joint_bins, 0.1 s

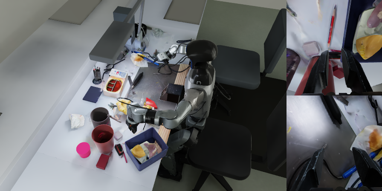R joints 2 -62 -8 -20 13 30 44, 291 -251 72, 64 30 -71, 72 -56 41, 45. L joints -91 90 -89 17 -1 -39 -78, 264 303 101, 4 8 -100, -77 64 2, 18. Camera 12 896 1125, 20 -62 -76, -95 -31 0

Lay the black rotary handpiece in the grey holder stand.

110 127 147 129 123 143 129 137 131 119 126 133 134 128 127 52
